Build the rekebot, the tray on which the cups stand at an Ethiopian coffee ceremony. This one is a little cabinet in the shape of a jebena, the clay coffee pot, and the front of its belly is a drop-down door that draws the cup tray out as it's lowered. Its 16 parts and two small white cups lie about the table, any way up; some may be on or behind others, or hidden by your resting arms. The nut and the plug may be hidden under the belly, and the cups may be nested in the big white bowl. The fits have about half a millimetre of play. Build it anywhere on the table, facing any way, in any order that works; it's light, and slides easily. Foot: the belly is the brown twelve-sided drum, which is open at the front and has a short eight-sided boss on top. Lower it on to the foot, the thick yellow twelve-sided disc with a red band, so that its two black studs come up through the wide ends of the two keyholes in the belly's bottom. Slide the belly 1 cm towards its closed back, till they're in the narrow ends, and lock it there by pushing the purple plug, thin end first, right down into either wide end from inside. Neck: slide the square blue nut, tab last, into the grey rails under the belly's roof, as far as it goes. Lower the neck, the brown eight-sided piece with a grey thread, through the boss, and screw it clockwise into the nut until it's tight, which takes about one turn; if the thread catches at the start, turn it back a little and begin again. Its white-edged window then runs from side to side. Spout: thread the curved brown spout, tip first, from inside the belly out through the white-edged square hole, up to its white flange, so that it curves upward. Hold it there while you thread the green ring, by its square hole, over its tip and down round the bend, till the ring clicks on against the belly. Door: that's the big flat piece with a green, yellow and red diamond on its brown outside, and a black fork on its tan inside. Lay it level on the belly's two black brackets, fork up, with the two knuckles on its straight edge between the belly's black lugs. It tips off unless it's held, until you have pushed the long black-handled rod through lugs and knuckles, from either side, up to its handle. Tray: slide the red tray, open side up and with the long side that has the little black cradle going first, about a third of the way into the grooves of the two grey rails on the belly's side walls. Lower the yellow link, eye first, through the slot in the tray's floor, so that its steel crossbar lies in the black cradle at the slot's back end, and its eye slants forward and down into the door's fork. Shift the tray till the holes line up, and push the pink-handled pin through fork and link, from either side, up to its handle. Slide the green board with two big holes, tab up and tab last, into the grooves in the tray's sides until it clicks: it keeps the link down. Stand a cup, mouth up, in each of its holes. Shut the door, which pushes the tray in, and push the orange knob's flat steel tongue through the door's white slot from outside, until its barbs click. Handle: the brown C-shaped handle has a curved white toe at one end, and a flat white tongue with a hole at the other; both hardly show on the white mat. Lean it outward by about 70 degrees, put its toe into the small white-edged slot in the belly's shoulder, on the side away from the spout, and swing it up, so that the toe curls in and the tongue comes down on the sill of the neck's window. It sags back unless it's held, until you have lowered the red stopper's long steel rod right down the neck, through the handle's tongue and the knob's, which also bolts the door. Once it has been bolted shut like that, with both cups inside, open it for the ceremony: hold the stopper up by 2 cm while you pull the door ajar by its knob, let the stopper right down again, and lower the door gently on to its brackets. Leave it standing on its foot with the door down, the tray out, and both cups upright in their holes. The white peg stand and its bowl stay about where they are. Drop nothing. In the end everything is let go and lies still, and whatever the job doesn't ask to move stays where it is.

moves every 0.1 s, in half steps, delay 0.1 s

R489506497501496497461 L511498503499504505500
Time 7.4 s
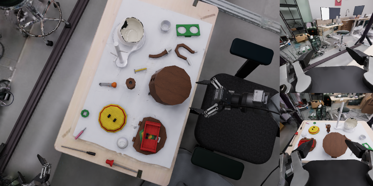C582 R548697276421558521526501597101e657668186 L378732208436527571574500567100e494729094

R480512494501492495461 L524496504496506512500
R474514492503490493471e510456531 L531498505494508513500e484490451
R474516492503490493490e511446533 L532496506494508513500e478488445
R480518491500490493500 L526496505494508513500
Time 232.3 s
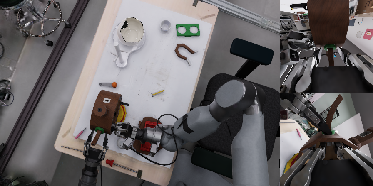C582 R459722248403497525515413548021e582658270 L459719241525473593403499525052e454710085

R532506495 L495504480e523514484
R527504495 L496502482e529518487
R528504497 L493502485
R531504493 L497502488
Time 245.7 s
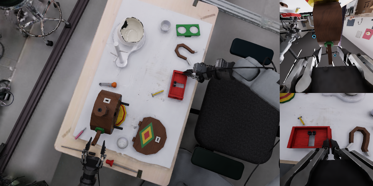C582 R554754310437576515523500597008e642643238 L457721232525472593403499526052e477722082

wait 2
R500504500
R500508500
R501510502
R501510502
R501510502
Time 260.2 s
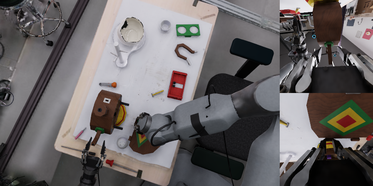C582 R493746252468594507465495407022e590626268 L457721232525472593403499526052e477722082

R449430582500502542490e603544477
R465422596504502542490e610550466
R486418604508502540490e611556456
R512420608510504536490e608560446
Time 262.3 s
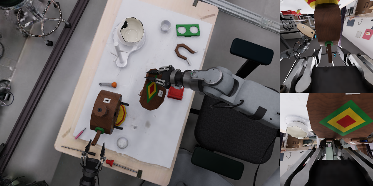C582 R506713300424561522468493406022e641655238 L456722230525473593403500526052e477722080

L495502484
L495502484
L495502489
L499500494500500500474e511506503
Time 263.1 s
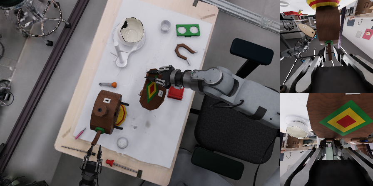C582 R506713300424561522468493406022e641655238 L456723227525472593403500526027e479722078

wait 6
L542480503503510493500e502500499
L649432506508536479500e502500496
L771374487513566464500e506500494
L699408484509548476500e506500494
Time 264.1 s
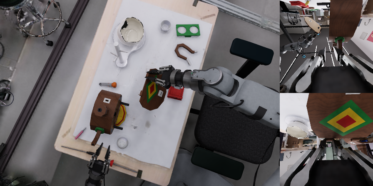C582 R506713300424561522468493406022e641655238 L474714227536466587409509541026e479722078

L704390451509552473500e506500494
L724360418509566462500e505500492
L666398434510546475500e506502499
L584444458507524489500e503500498
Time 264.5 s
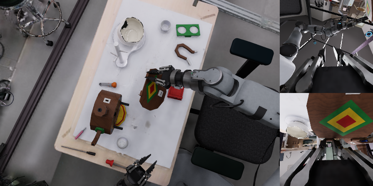C582 R506713300424561522468493406022e641655238 L516690216557451565436523573026e480722077

L536474478503512493500e500500500
L522486489501506497500
L503498498
hold
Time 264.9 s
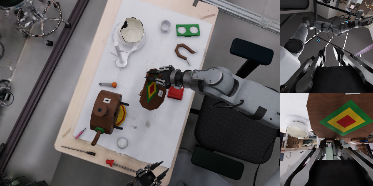C582 R506713300424561522468493406022e641655238 L523685213560447560442524578026e481722076

hold
L498502508499500498500e500502504
L488508533490496495500e500504512
L472516566478490490500e500506519
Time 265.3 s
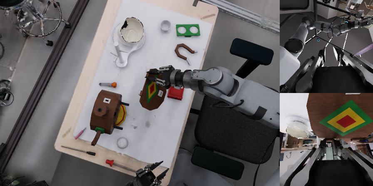C582 R506713300424561522468493406022e641655238 L522686214559448562442526577026e481722077

L463526588469484488500e499508526
L459540602462482488500e499508533
L459556605456482489500e498510539
L461570601454484490500e498508543
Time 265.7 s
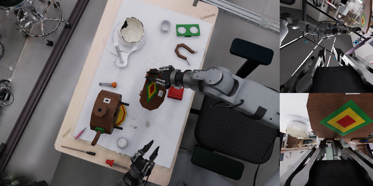C582 R506713300424561522468493406022e641655238 L514694233546462580437549560026e481724082

L468578590455484495500e498508543
L476584576454486498500e497506542
L482578558458490500500e498506539
L487568541466492502500e497504534
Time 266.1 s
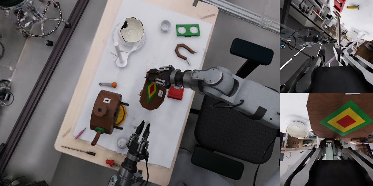C582 R506713300424561522468493406022e641655238 L507711250535491593433568531026e481725090

L491552527476494503500e499502526
L498532515485498502500e499502517
L500510507e499500510
L502498503
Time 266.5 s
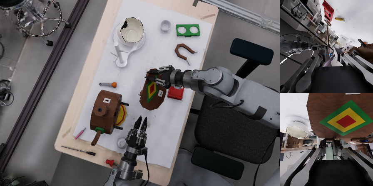C582 R506713300424561522468493406022e641655238 L505721255531507595431571517026e481726094

hold
hold
hold
hold
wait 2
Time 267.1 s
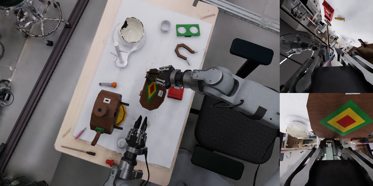C582 R506713300424561522468493406022e641655238 L505721255531507595432571517026e481726095

hold
L505502516
L510502531
L512504539
L510504536499500503500e480494536
L505504523e471490522
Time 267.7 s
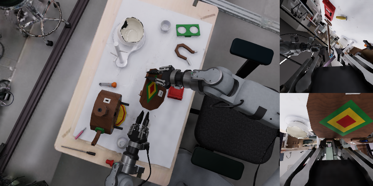C582 R506713300424561522468493406022e641655238 L507721261532507595432571518026e481726100

L504502518
L504506518
L505502520
L501500513e477490512
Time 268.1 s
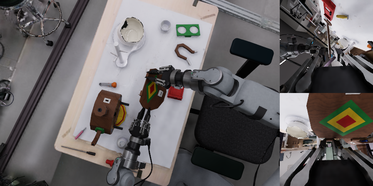C582 R506713300424561522468493406022e641655238 L509721265532508594431570518026e478725105

L499502510e470488509
L502504511
L504504514
L504500514
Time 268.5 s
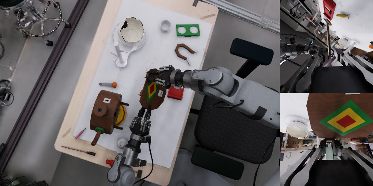C582 R506713300424561522468493406022e641655238 L510722268532508594431570518026e474724108

L500500512e478490511
L499502505501498502474e477490505
L498504501501500502474
L499504498500500500485
